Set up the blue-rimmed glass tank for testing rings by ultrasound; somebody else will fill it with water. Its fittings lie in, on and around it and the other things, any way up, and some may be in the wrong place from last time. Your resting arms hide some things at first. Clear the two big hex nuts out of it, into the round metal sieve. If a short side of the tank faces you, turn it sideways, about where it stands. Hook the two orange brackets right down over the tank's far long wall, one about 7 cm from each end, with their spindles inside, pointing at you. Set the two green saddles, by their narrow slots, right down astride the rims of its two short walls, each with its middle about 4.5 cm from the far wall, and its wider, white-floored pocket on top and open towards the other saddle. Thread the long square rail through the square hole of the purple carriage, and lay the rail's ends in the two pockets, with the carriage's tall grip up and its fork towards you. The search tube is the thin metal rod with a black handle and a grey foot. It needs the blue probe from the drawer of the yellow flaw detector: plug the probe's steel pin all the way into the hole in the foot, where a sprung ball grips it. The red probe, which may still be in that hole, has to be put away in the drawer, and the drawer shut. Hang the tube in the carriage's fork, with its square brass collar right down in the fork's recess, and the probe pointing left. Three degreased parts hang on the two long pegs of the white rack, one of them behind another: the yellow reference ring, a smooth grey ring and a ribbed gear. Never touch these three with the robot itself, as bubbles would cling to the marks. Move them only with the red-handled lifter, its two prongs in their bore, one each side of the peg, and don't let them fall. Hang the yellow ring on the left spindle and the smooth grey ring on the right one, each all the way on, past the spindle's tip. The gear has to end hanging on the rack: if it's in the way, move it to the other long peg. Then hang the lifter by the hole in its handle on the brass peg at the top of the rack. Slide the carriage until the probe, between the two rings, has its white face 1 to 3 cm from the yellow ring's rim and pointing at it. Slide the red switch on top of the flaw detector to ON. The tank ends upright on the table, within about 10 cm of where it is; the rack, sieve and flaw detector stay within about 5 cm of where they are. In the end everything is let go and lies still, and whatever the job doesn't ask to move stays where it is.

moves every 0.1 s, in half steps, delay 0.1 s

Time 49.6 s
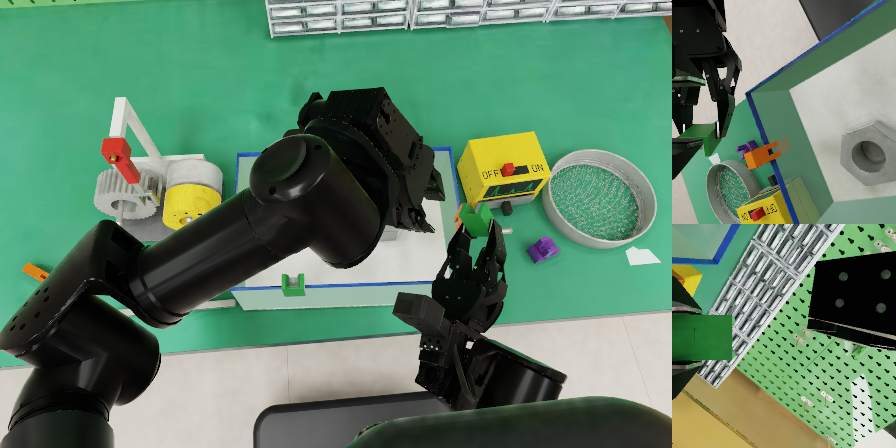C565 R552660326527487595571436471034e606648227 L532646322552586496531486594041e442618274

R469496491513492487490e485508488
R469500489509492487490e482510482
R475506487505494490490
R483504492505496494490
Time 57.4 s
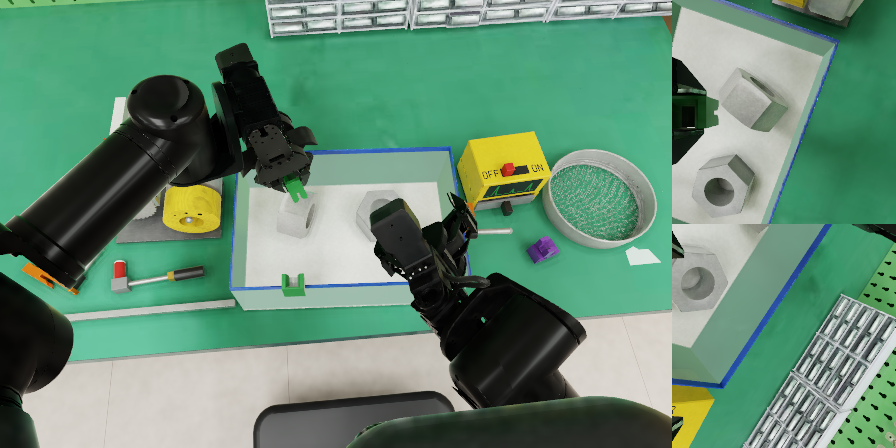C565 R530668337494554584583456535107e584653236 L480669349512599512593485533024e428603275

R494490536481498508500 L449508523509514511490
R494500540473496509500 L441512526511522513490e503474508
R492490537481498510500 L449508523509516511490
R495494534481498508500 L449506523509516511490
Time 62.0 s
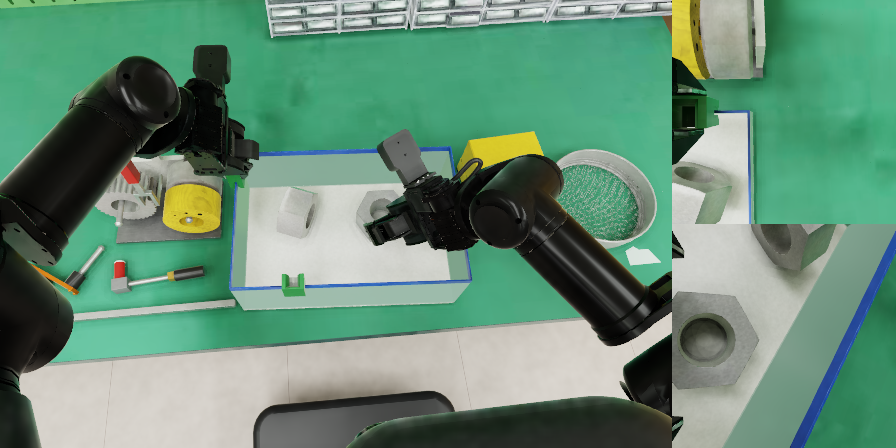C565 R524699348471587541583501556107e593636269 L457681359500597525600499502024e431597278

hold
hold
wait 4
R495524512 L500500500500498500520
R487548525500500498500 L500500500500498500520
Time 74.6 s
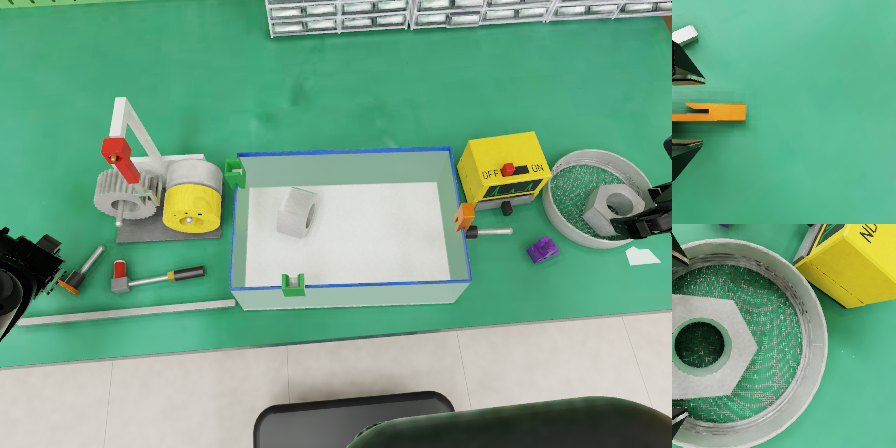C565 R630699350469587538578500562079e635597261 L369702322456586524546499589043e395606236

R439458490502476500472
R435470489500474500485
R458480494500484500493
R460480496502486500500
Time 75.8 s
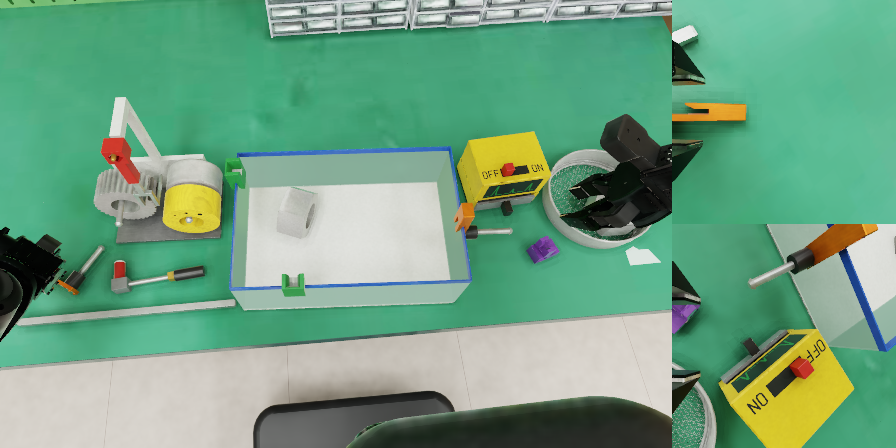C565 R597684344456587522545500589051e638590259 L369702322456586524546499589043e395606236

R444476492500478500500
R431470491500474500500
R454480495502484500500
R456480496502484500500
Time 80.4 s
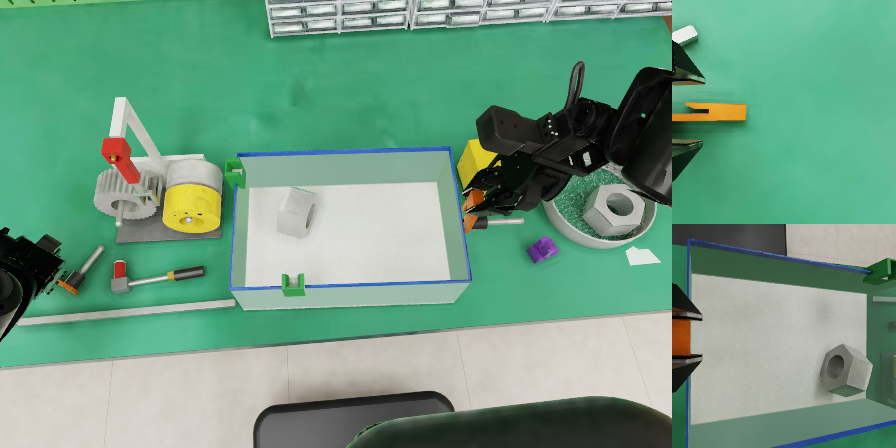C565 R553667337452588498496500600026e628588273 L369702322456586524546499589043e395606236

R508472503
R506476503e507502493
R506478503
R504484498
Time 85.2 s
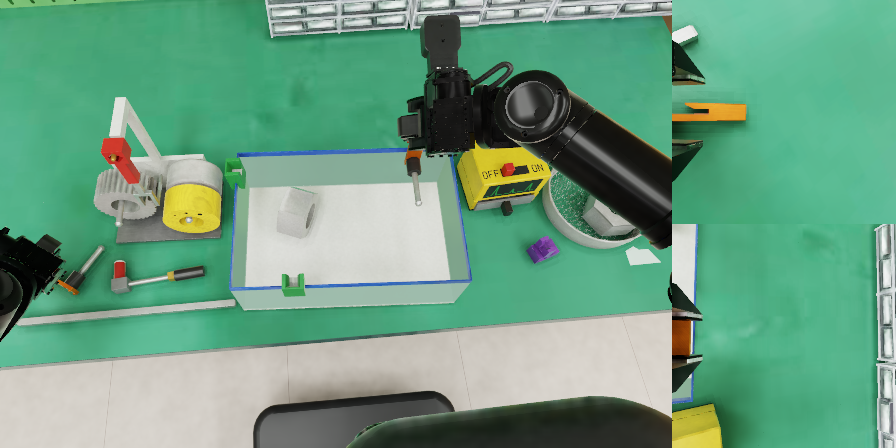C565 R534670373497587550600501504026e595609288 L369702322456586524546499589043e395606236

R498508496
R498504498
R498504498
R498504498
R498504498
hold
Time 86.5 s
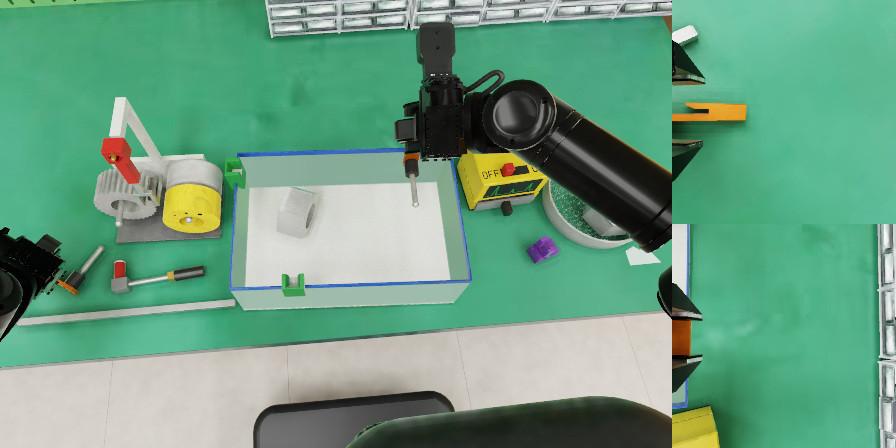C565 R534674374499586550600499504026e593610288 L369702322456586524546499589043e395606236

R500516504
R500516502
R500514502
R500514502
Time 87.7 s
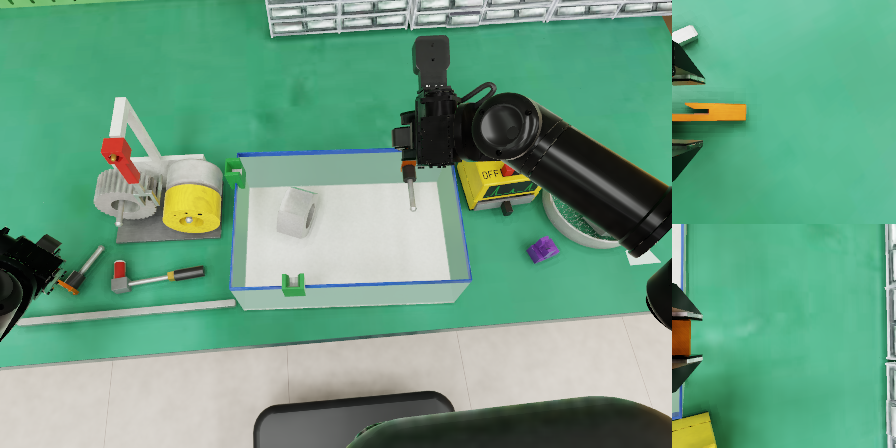C565 R534680375499586551600499504027e591612288 L369702322456586524546499589043e395606236

R500500500500500500520
R500500500500500500517
R500500500500500500505
hold
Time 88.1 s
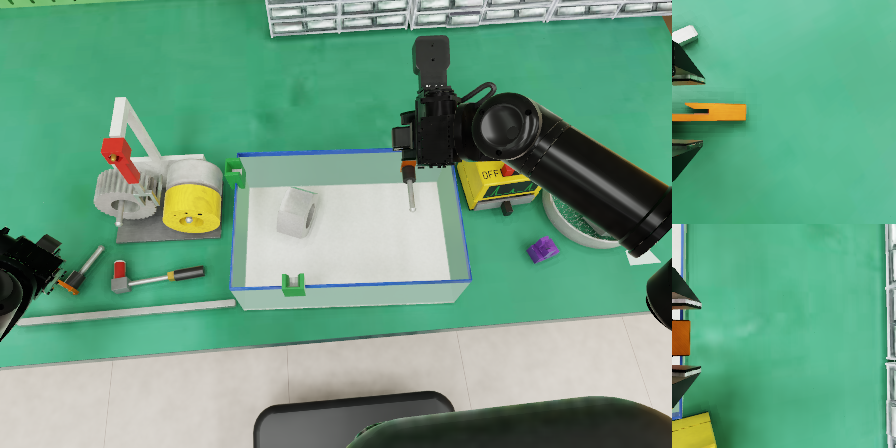C565 R534680375499586551600499504044e591612288 L369702322456586524546499589043e395606236

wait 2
R500472484
R501442466
R491442455500498502514
R481458448498500502514
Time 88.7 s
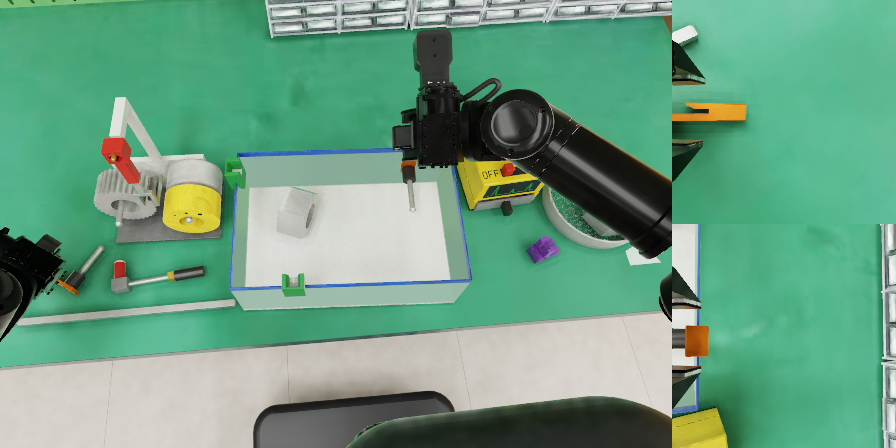C565 R533671369498586551600499504049e595612287 L369702322456586524546499589043e395606236

R479474454496500502509
R470488455496500500500
R465498450494500499500
R450504441494498501500
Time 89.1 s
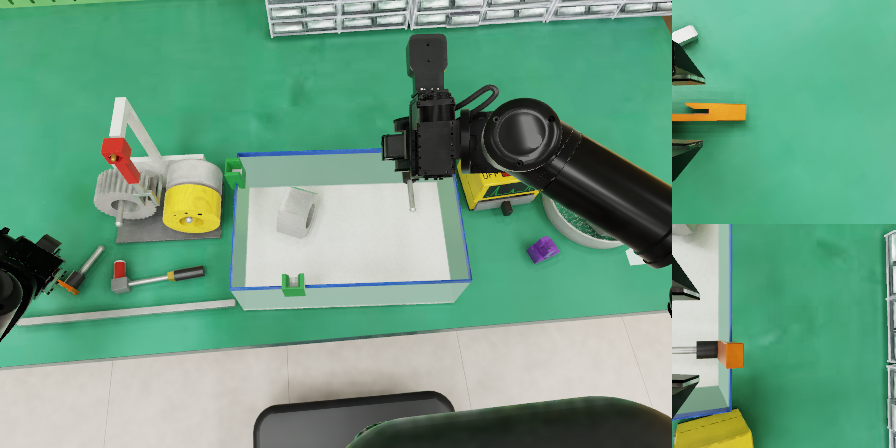C565 R527668359499588548600499504058e596613285 L369702322456586524546499589043e395606236

R469502465
R470502463496498502500
R465500452494500499500
R450500441494498501500e485502505
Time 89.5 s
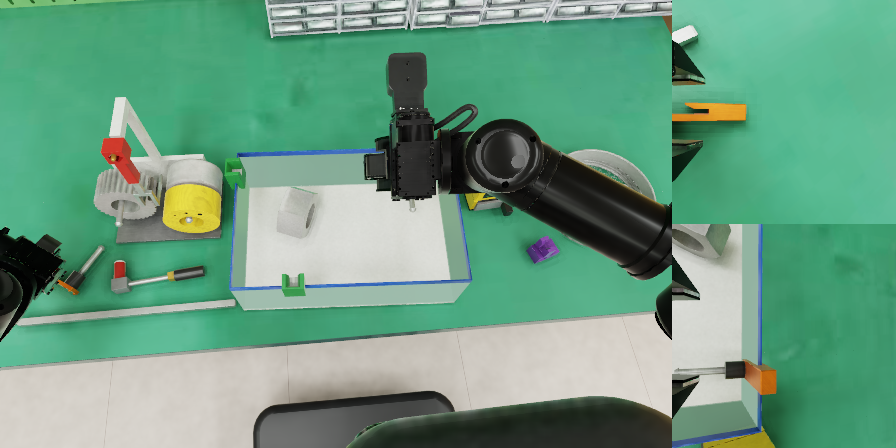C565 R520668350499589545600499504058e594616285 L369702322456586524546499589043e395606236

R468502463e495488508
R473500465496498498500
R464496456496500498500
R450498443494498499500
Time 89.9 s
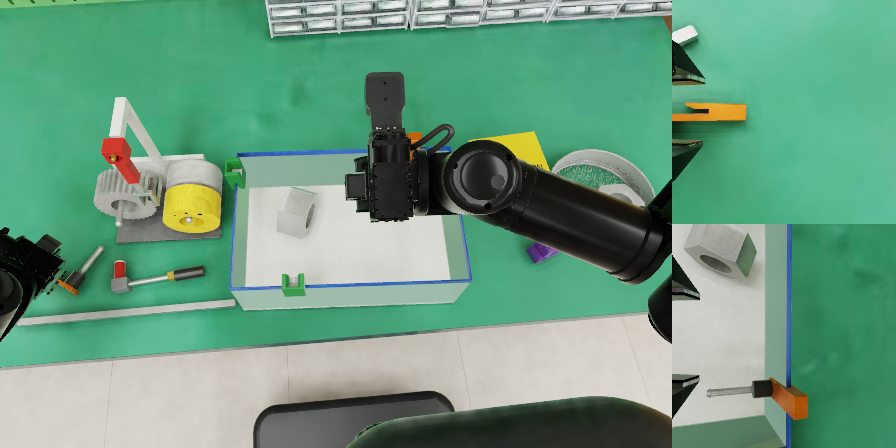C565 R513668342499590543600499503058e592616285 L369702322456586524546499589043e395606236

R470502461e491486509
R470502463496500502500e493480513
R468496459498500500500
R454498443494498499500
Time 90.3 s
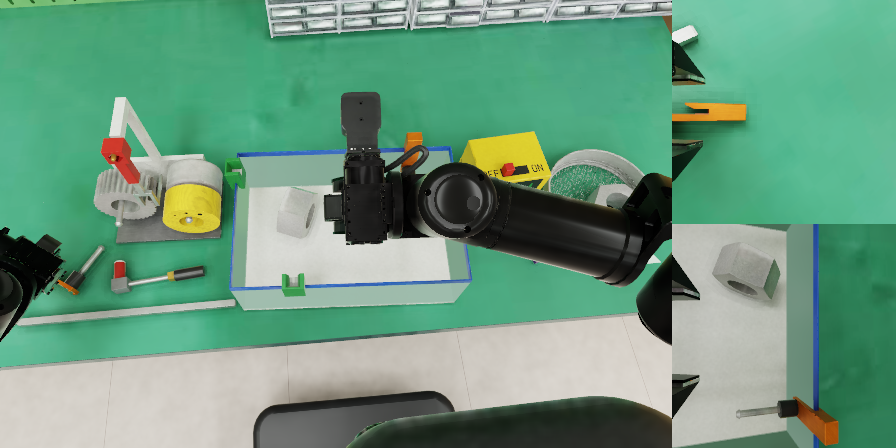C565 R505668333498592540600500503058e588615287 L369702322456586524546499589043e395606236

R470502463
R471498467
R464498454496500500500e476464522
R452498441494496497500e464460522
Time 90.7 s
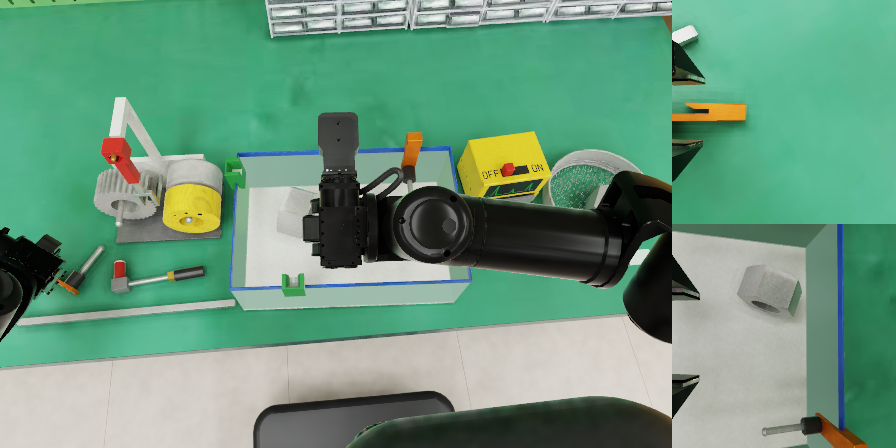C565 R498669323498594535600501503058e583613289 L369702322456586524546499589043e395606236

R473494471
R473496469498498500500
R472498461e471482509
R464498454496498500500e467476511
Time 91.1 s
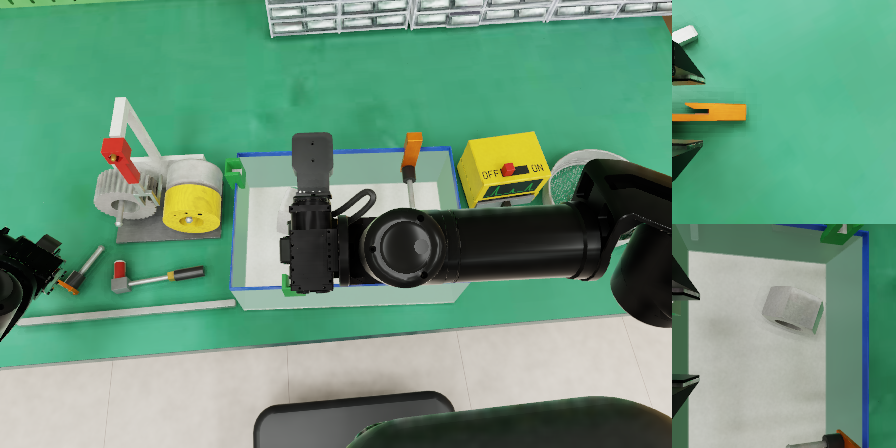C565 R491669315498594533600501503058e578609291 L369702322456586524546499589043e395606236

R473496467
R482498480498498500500
R488500483e483472510
R488500483e481464512
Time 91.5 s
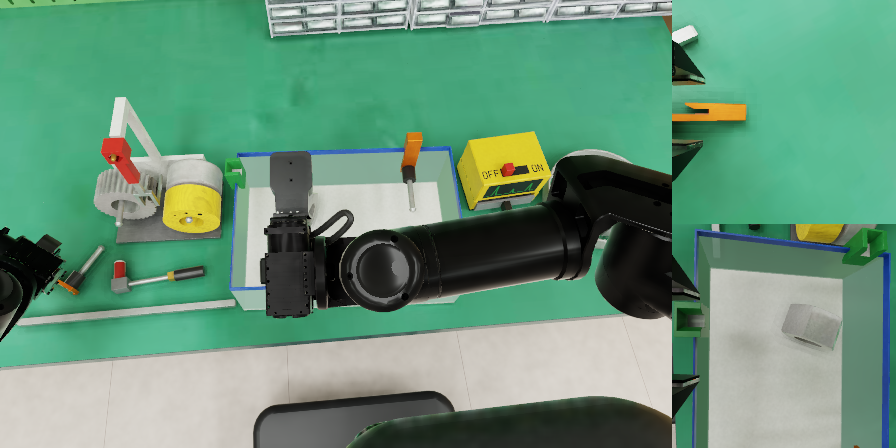C565 R487669309498595530600501504058e573606292 L369702322456586524546499589043e395606236

R489494489500500498500
R489496489
R491500489e483470508
R491500487e483462510
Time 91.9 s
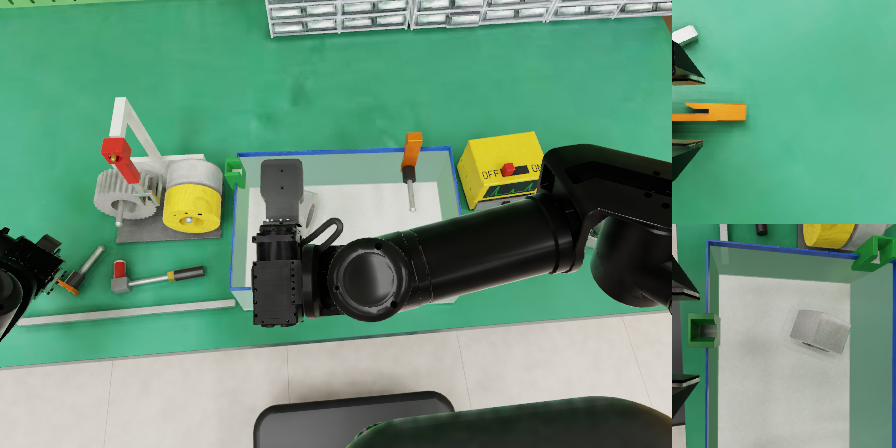C565 R484669307498596530600501503058e570602294 L369702322456586524546499589043e395606236

R493494491
R493496493500498500500
R498500496e491478505
Re494478503
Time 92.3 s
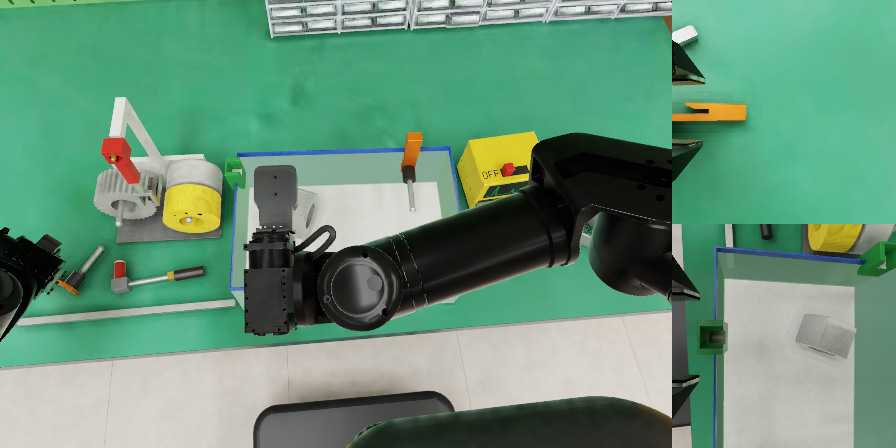C565 R483669305498596529600501504058e568598295 L369702322456586524546499589043e395606236

R502496502
hold
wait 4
R501526508
R500554516500498502500
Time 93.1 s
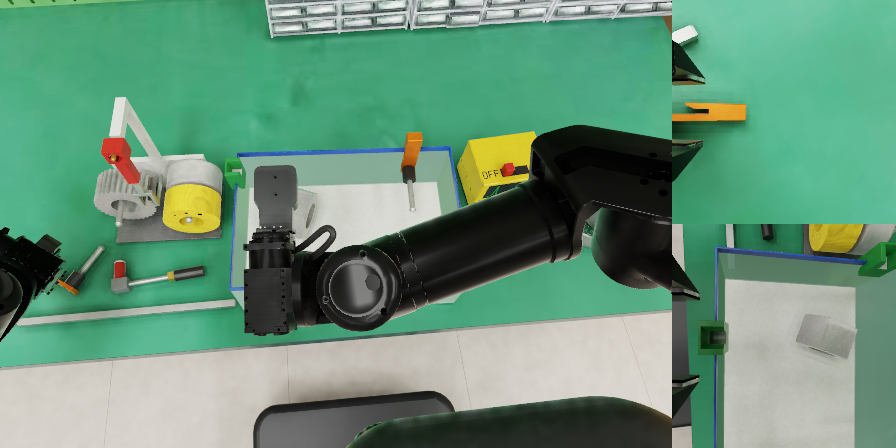C565 R483670306498595530600501504058e567596295 L369702322456586524546499589043e395606236

R502556516
R505542513
R501534510e490504499
R501534510e490504499
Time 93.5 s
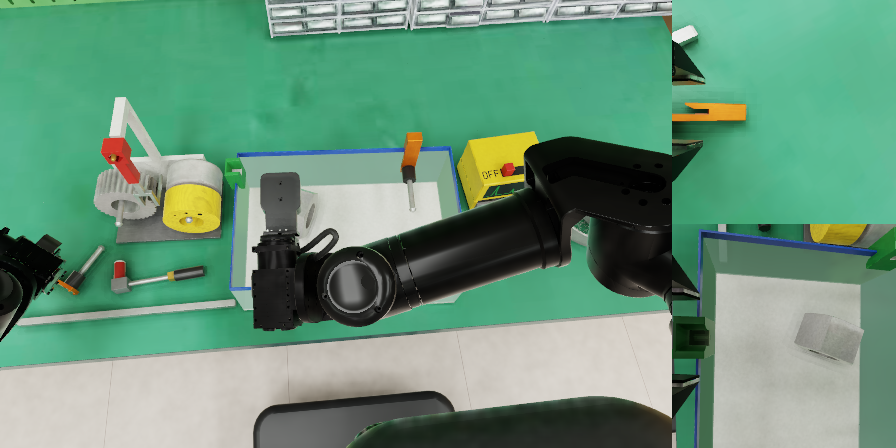C565 R483679308497595530600502505058e567599294 L369702322456586524546499589043e395606236

R501518508
R500506504
R498504500502500500460
R500504500502500500460
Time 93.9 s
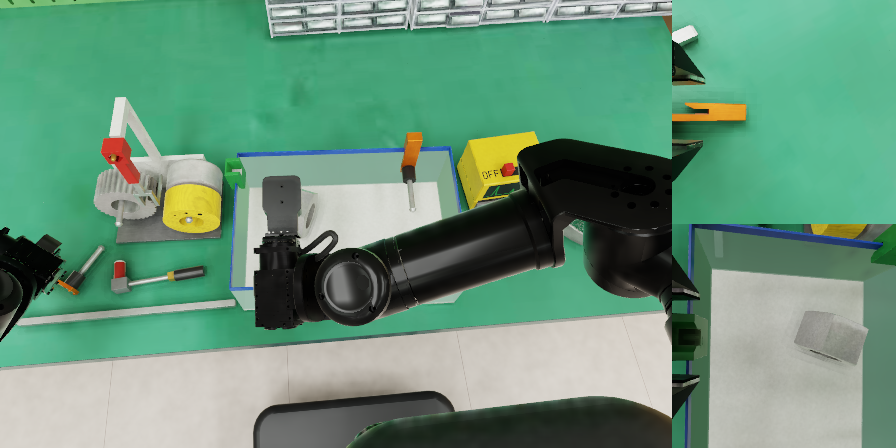C565 R483681310497595531600501505046e566599294 L369702322456586524546499589043e395606236

R502502498500500500460
R500502498500500500468
R500502500500500500468
R500502500500500500468
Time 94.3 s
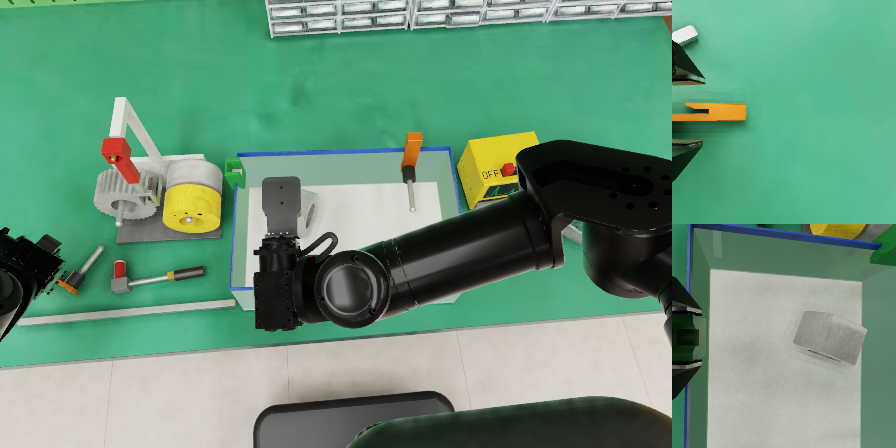C565 R483681310497595531600501505034e566599294 L369702322456586524546499589043e395606236

R500490500
R500478500
R500468500
R500466500
R500472502
R500476504
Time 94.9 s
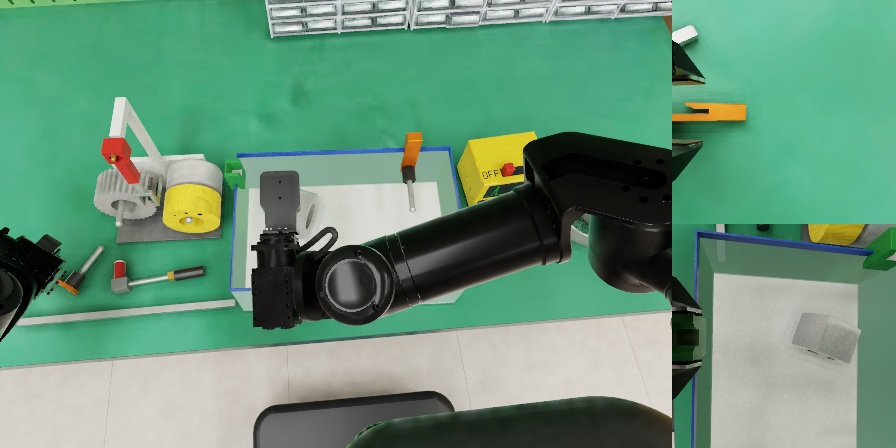C565 R483676309497595530600501505034e566597295 L369702322456586524546499589043e395606236

R501480506
R502480504e497472506
R502480504e495470506
R499478508
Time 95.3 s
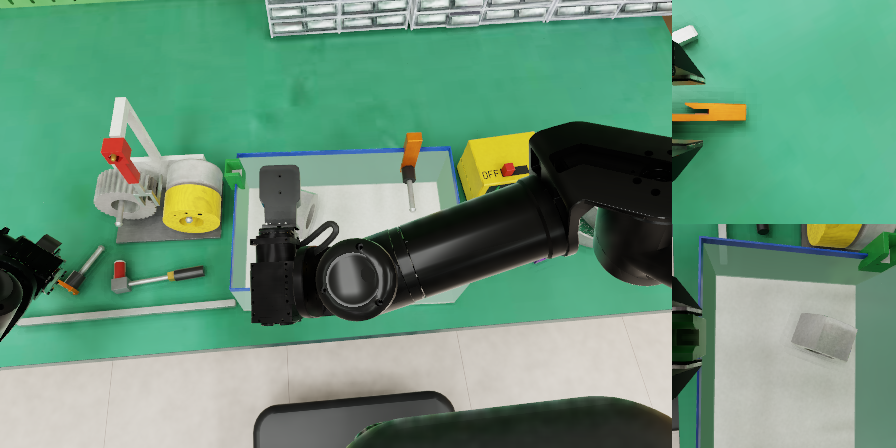C565 R484673309498595530600501505034e567594295 L369702322456586524546499589043e395606236

R498482504
R498488502
R500494504
R500496504
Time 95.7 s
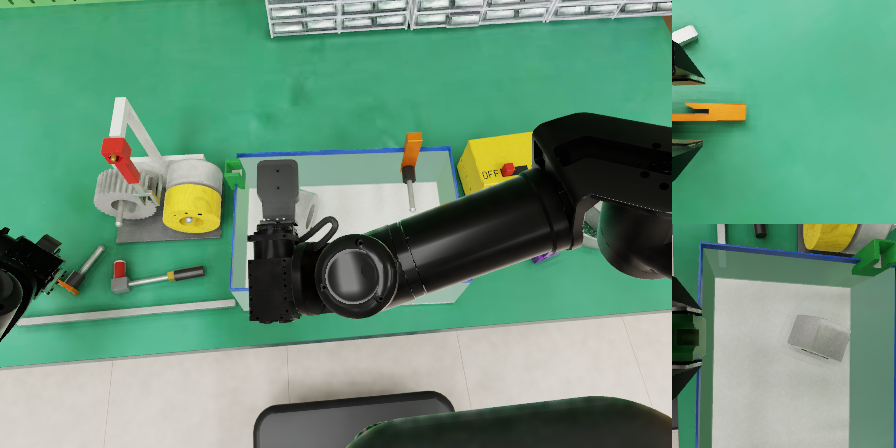C565 R483671309497595530600501505034e566592296 L369702322456586524546499589043e395606236

R500496504
R500496504
R500496504
R500496502
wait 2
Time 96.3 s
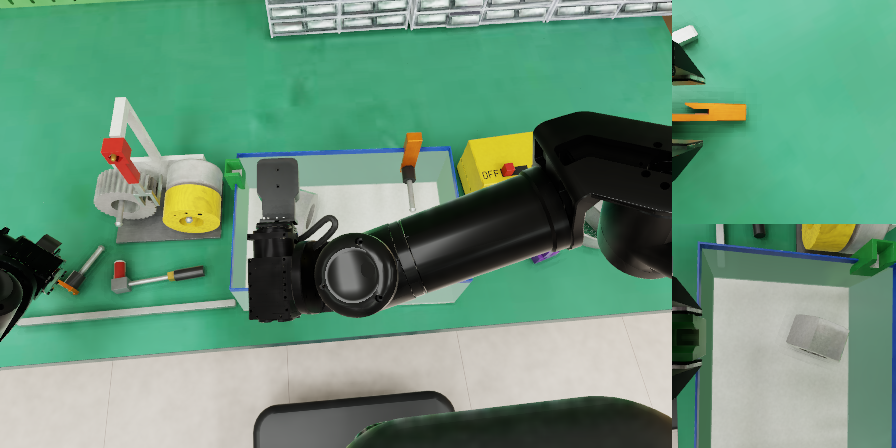C565 R483671309497595531600501505034e568591296 L369702322456586524546499589043e395606236

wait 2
R519496514500488500490
R537492530500476500490
R555488548500472498490
R561486550500468498490
R540490538500482500490
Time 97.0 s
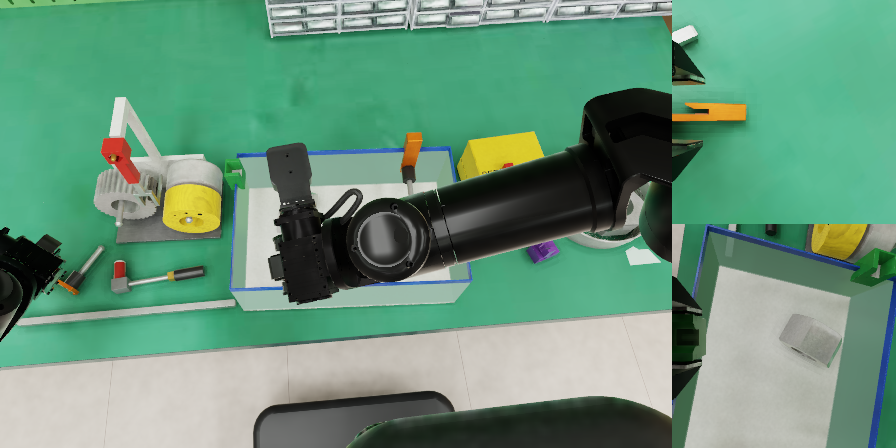C565 R491669315491596528596501528034e576586296 L369702322456586524546499589043e395606236

R542490540502482500490
R548490539500470500490
R544490539502484498490
R542490538502482498490e531490495
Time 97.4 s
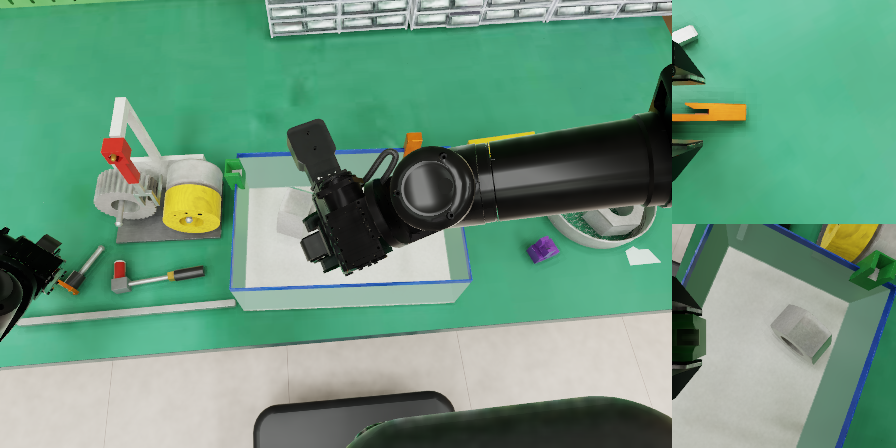C565 R499667322487595527591501541034e584580296 L369702322456586524546499589043e395606236

R549492537500468498490e535488493
R540492538500484500490
R539492536500482500490
R546494539500468500490
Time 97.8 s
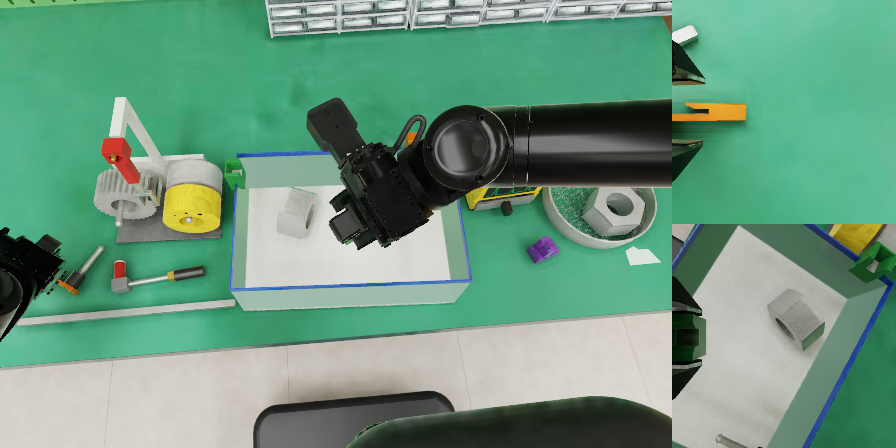C565 R506666327482596522581501559034e589578295 L369702322456586524546499589043e395606236

R542494538502484498490
R543496534502484498490
R549502535498468498490
R543498534500482498490
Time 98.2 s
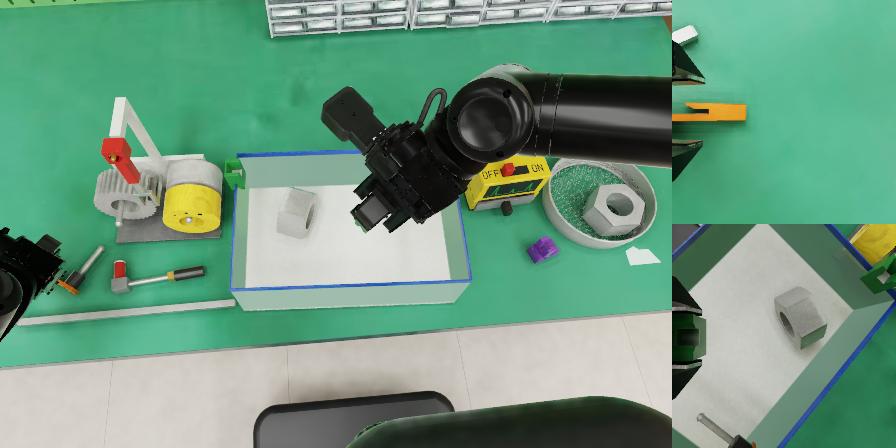C565 R515665334478596519567501574034e592575294 L369702322456586524546499589043e395606236

R541500534502482498490
R550506537500470500490
R541502532500482498490
R541504530500482498490
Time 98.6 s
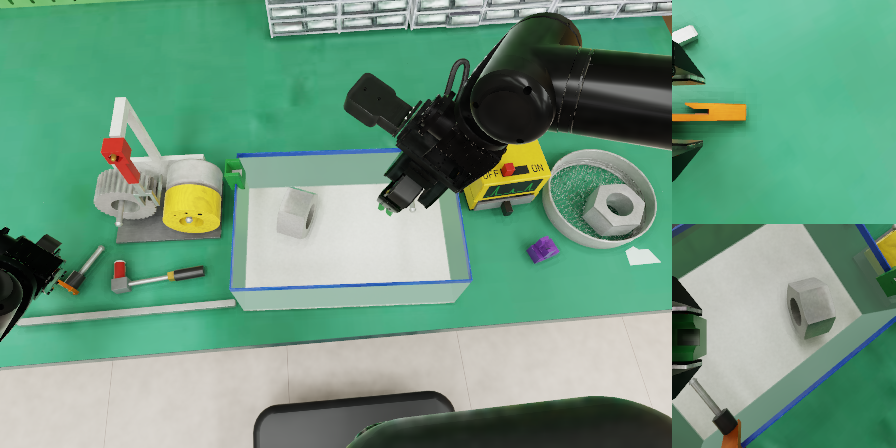C565 R523665341476596516556500583034e595573293 L369702322456586524546499589043e395606236

R549510535500470500490e517504496
R543508531500482498490e517506496
R541512528500482498490
R547516533498470498490
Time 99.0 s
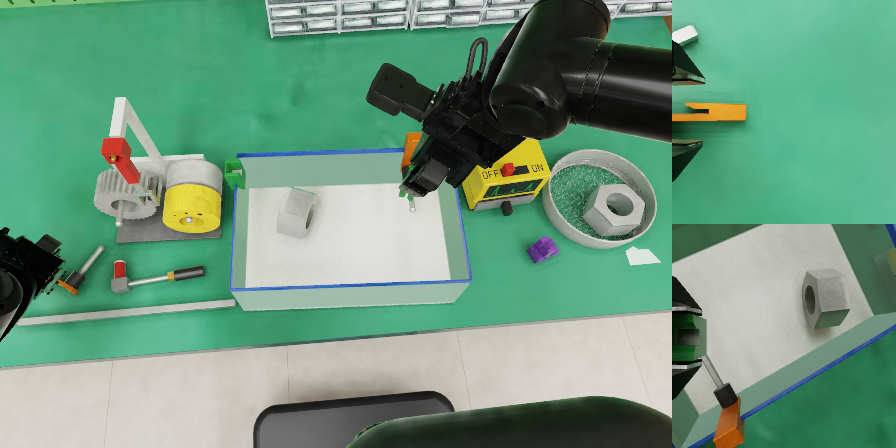C565 R531667348473596510536500593034e597573293 L369702322456586524546499589043e395606236

R544512527500482498490
R545510531500482498490
R549514535498472498490
R545514529500482496490
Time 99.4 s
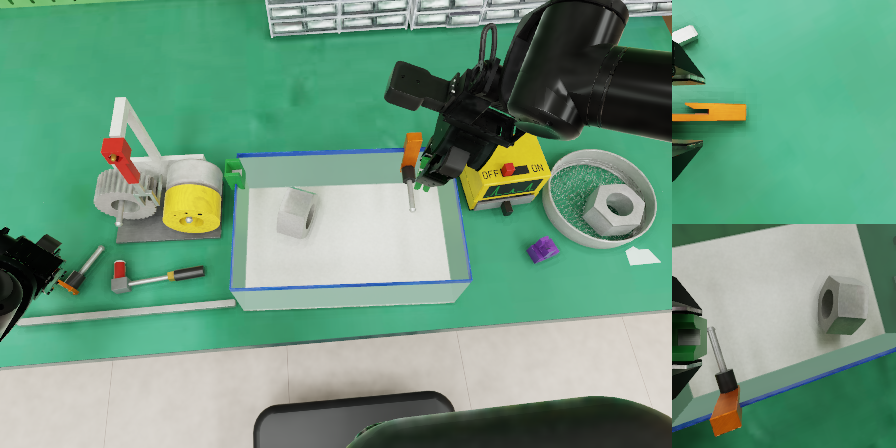C565 R540669354473596505519500598034e598573292 L369702322456586524546499589043e395606236

R536512522500484498490
R534510522500480500490
R538514522500484498490
R531514515498488498490
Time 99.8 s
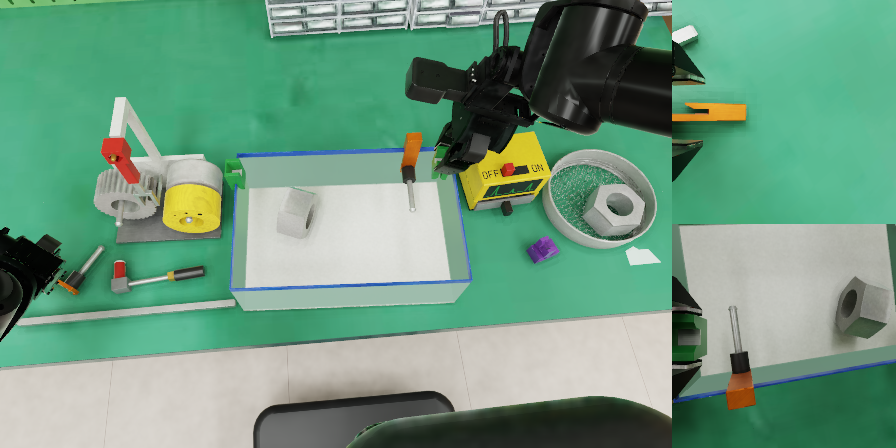C565 R545670358473596502507500600034e599574292 L369702322456586524546499589043e395606236

R521510508498494498490
R516508506498494500490
R513508507498492500490
R517510508500494498490
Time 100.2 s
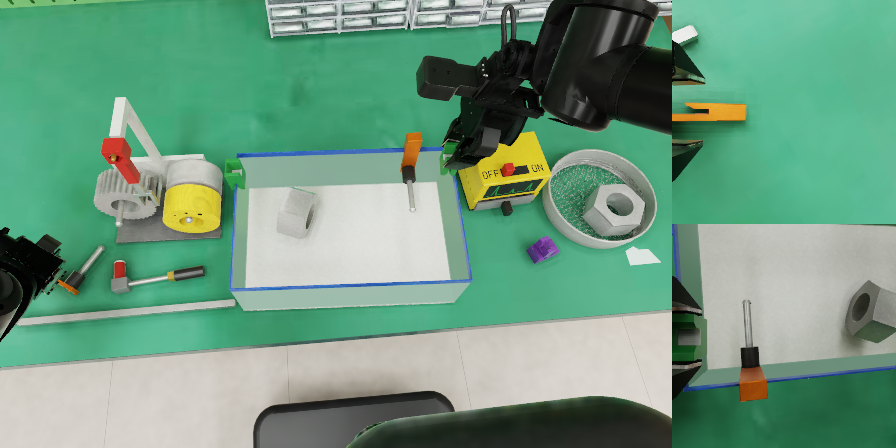C565 R548671361473596500502500600034e598576292 L369702322456586524546499589043e395606236

R514510505500492498490
R514508505498492498490
R516508506498494498490
R510506503e504514498
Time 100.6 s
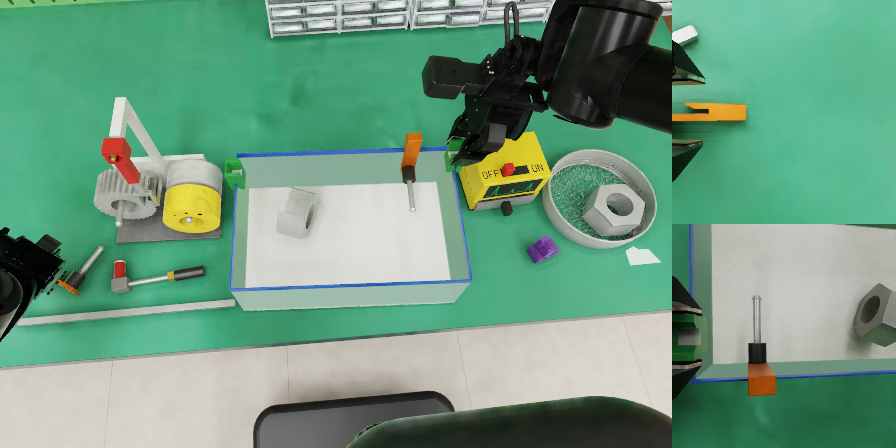C565 R550672362473596499497500600034e598578293 L369702322456586524546499589043e395606236

R506506499e506512499
R502506496
R504504496
R504504498
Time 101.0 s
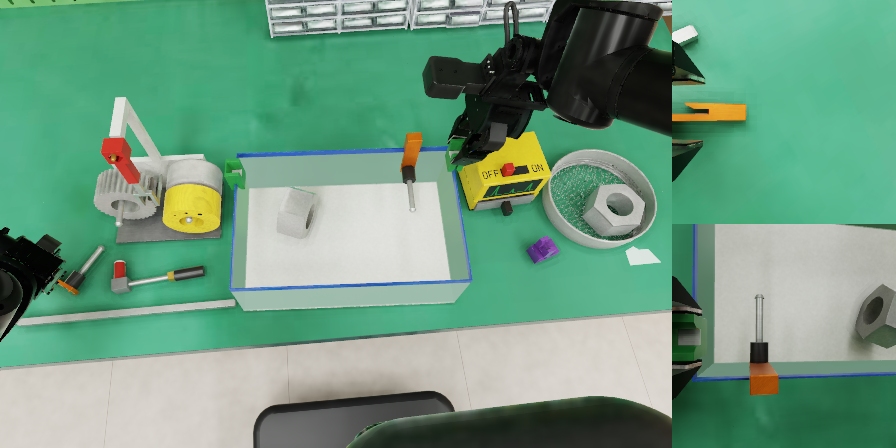C565 R550672363474596499496500600034e598579293 L369702322456586524546499589043e395606236

R504504498
R504502498
hold
hold
hold
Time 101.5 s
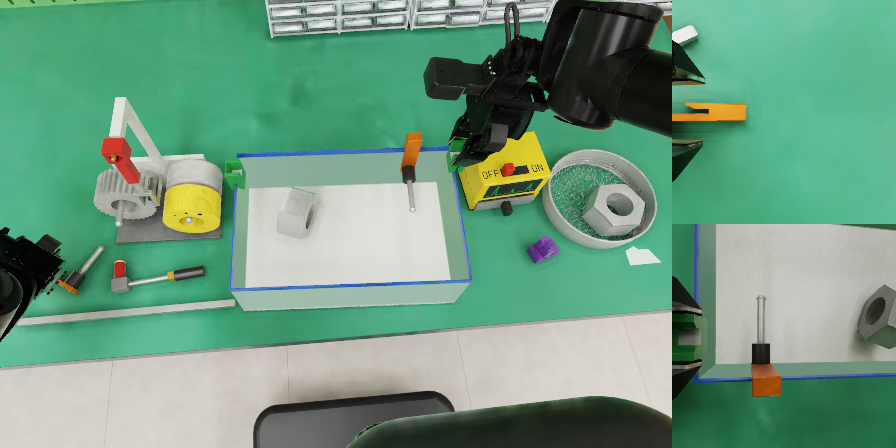C565 R551673362474596499496500600034e598580293 L369702322456586524546499589043e395606236

hold
R502512500
R504524500
R504522500
R500518500
R498518502
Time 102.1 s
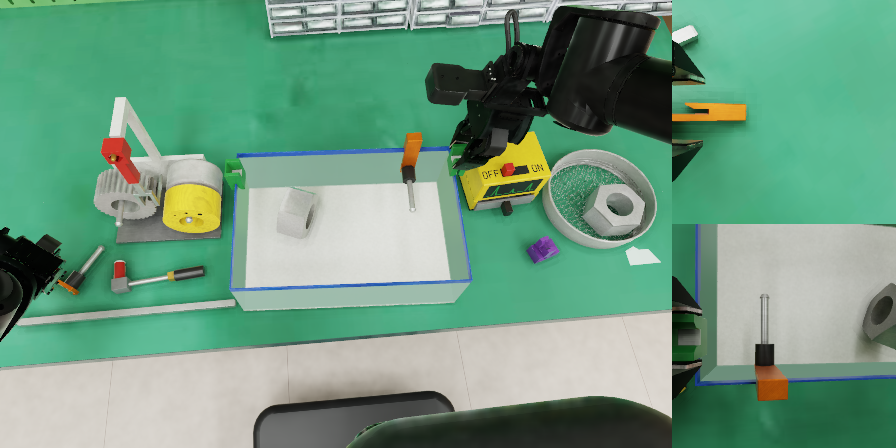C565 R552676362474596498496501600034e598581293 L369702322456586524546499589043e395606236

R498516500
R498514500
R498514500
R498516500
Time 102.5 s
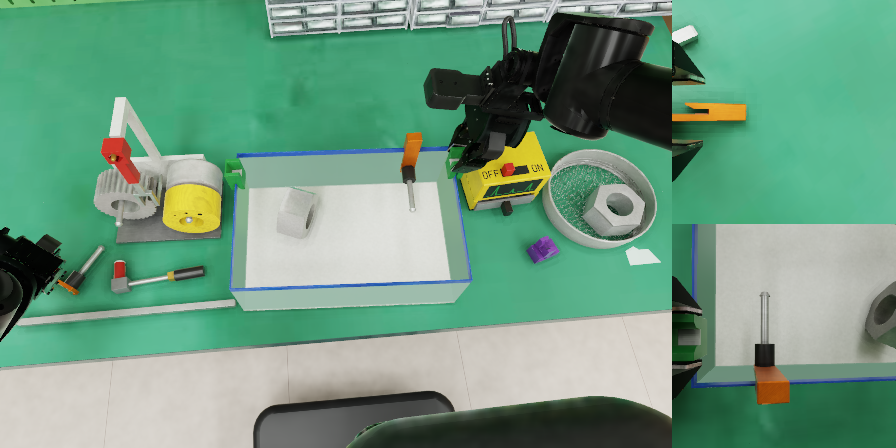C565 R552679362474596498496501600034e597583293 L369702322456586524546499589043e395606236

R500514500
R500514502
R500510502
R498506500
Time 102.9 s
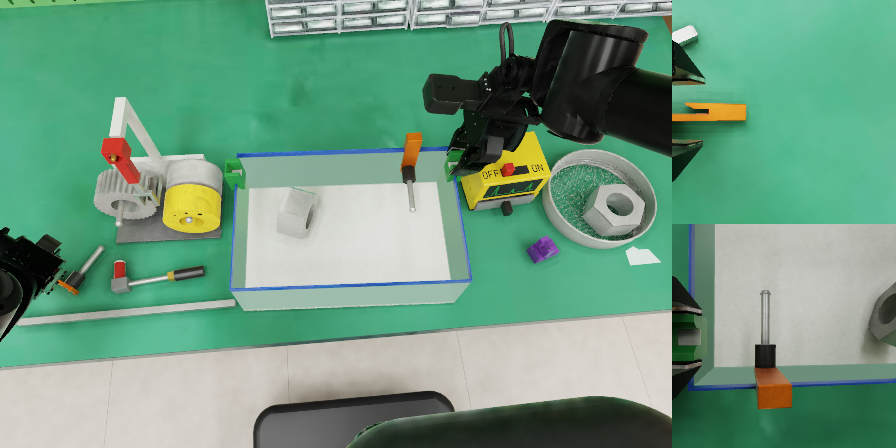C565 R552681362474596498496501600034e596584293 L369702322456586524546499589043e395606236

hold
hold
R500502500502500500520
R500502500502500500520
R500500500500500500517
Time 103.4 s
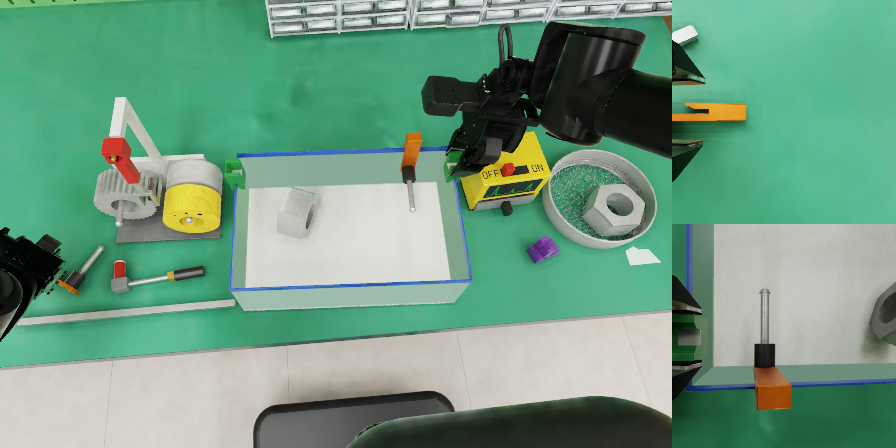C565 R551682362473596499496500600048e596585293 L369702322456586524546499589043e395606236

R502500502500500500505
hold
hold
hold
